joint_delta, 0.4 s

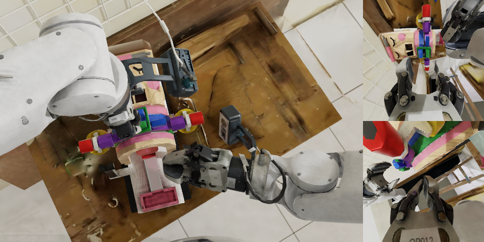R joints -41 -32 -17 -111 79 -23 6, 327 -12 286, 45 88 -17, -51 9 -85, 0. L joints 0 -66 9 -93 5 -24 -67, 400 26 366, 1 -17 -99, -100 2 -1, 54. Camera 175 1 1114, 25 -6 -97, -25 -97 0

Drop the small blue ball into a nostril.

R502509495487506519482529 L502530503474510510514501
